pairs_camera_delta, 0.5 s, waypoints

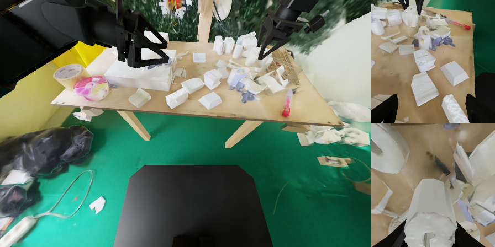R 260 -246 360, -12 50 86, -12 85 -52, 39. L -56 -183 259, 90 11 42, 13 86 -50, 70. Base. Camera 277, 0 -50 -87

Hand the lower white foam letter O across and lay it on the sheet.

R: position x=-2 y=-16 z=-22 rotation rx=+0.6 ry=+0.0 rz=+0.1 grip=-5 | L: position x=+0 y=+0 z=+0 grip=-1 | base forward=+0 left=+0 turn_left=+0.0
